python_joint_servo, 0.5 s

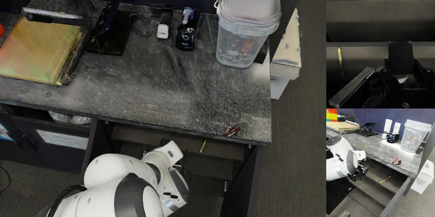R joints 31 73 -25 -101 -18 207 45, 677 121 106, 56 2 -83, -4 100 0, 39. Camera 228 6 1110, 54 14 -83, 24 -97 0
arm.servo_j([0.536, 1.274, -0.443, -1.764, -0.307, 3.620, 0.777])
arm.gripper.move(0.039)

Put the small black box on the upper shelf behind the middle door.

arm.servo_j([0.494, 1.534, -0.442, -1.396, -0.123, 3.608, 0.674])
arm.gripper.move(0.000)
